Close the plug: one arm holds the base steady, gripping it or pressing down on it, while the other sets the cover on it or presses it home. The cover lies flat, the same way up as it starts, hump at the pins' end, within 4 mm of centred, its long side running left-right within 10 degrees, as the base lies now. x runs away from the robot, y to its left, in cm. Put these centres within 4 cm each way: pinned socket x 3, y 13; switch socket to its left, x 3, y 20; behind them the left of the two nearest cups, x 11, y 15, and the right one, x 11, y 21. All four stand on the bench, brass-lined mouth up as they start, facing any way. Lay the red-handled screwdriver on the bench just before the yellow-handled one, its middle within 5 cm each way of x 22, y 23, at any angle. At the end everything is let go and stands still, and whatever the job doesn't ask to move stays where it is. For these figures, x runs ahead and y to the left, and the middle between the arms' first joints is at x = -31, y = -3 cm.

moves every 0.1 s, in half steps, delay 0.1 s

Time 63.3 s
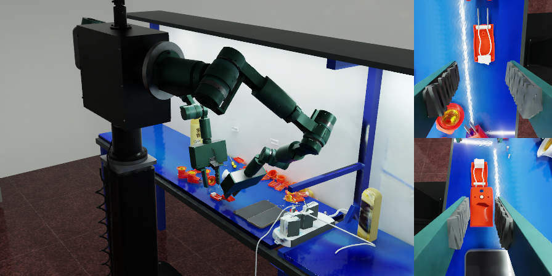C520 R521717682464577553583500556028e576626586 L505716704512598483417500444051e459608765

hold
hold
hold
L500520493500496500500
L501540486500492500500
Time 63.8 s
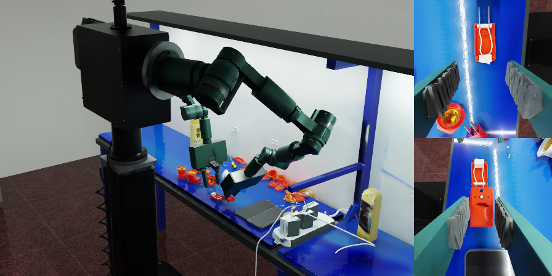C520 R521717682464577553583500556028e576626586 L506718704513598483418501443051e458611764

L500542490
L496538495
L498520499
L498504499
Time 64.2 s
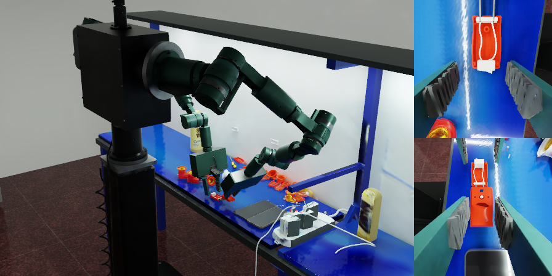C520 R521717682464577553583500556028e576626586 L506725702513598483419500441051e457615761

hold
hold
hold
R484498518
R469494539502498501490
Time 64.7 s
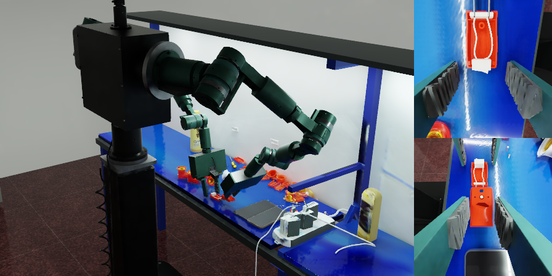C520 R520717682464577552583500556028e575626588 L505726702512598483419500441051e457616761

R459496550502494501490
R457500553
R468508538
R478518524
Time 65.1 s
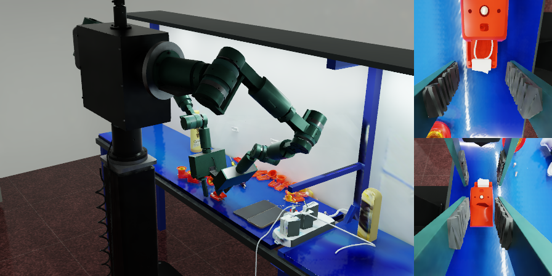C520 R512717692462577552581500559028e570629595 L505726702512598483419500441051e457616761

R490512510e482518504
R496502502e492510497
hold
hold
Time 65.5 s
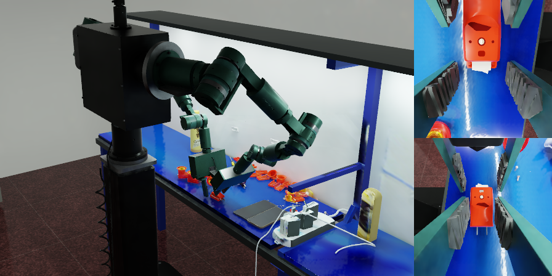C520 R511719694463577552581500558028e567631597 L505726702512598483419500441051e457616761

hold
R496504505 L500500500498500499493
R493510510 L502500501498500499492
R494510508 L502500501500500500491
R496508502 L500500500500500500494
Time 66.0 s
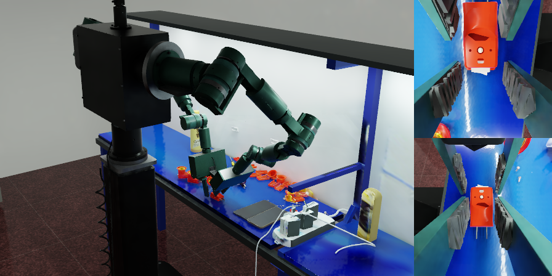C520 R511720695463577552581500559028e566632598 L505726702513598482419500441043e457616761

R499506502 L500500500500500500479
R499504502 L502500501500500500480
R498504499 L501500498500500500489
R500506500 L500500500500500500492
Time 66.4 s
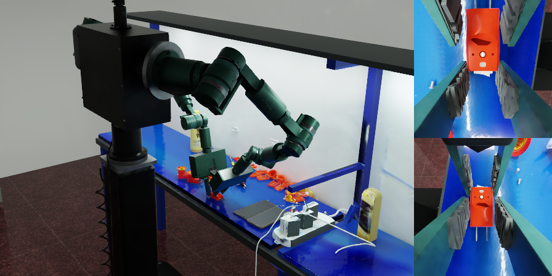C520 R510721696462576553581500558028e565633598 L505726703513598483419500441029e457616761

R500504500 L499500502500500500492
L501500498500500500492
hold
hold
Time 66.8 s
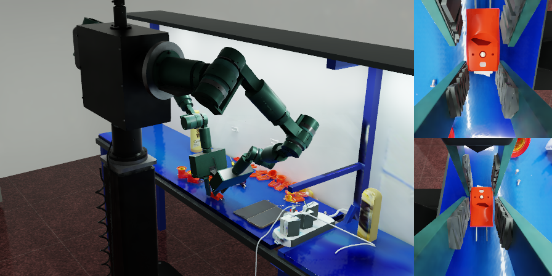C520 R510721696462576553581500558028e565633598 L505726703512598484419500441029e457615761

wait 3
R500502497
R500500497501500498514
R500498497501500498509
R501488496500498500512 L500496500500500500515
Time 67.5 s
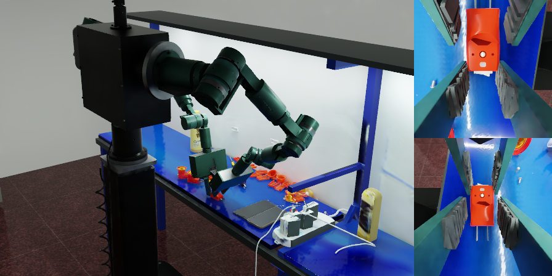C520 R510721696463576553581499558036e566633598 L506726703513598483419500441029e457615761

R502474497500500500508 L499492502500500500515
R509458491500500500508 L496472505500500500514
R513444485 L496454509500500500505
R522442476 L487438525
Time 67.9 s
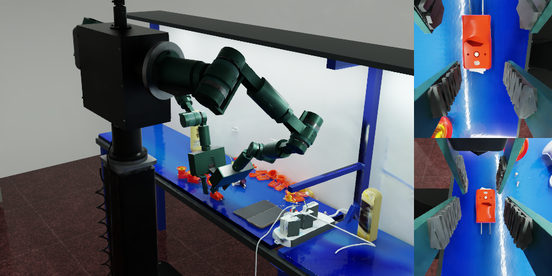C520 R511713693462576552581500559050e570628596 L504720702512598483419500441048e457612765

R528446468 L475428538
R524458473 L478442538e487476562
R517470480e517488473 L485458531e486488547
R508486489e506500482 L493480517
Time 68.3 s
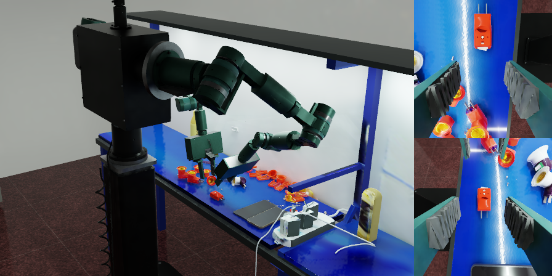C520 R515704688462577552581500559050e576623592 L501708709513598482419500442048e457606775

R504498498 L498496506
hold
hold
hold
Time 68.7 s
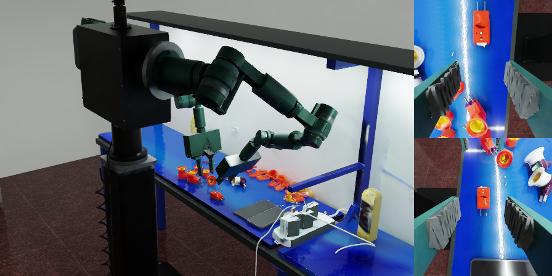C520 R516703687462577552581500559050e577622590 L500707710513598482419500441048e456605778

hold
hold
hold
hold
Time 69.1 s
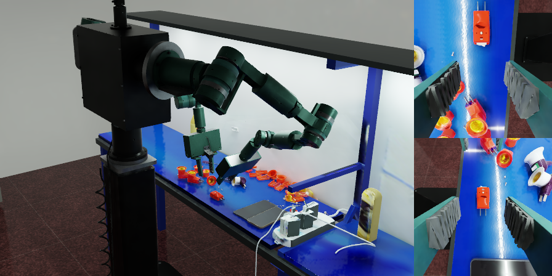C520 R516703687462577552581500559050e577622590 L500707710513598482419500441048e456605778

hold
hold
hold
hold
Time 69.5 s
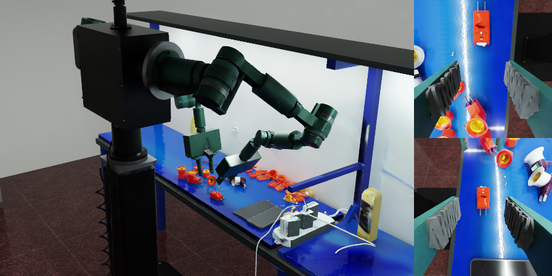C520 R516703687462577552581500559050e577622590 L500707710513598482419500441048e456605778

hold
hold
hold
hold
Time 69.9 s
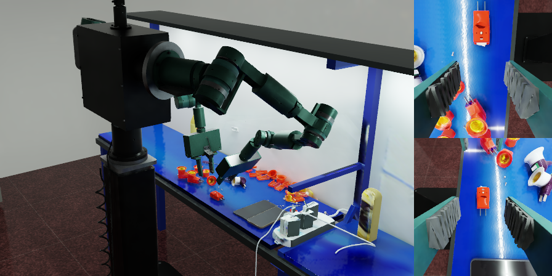C520 R516703687462577552581500559050e577622590 L500707710513598482419500441048e456605778

done
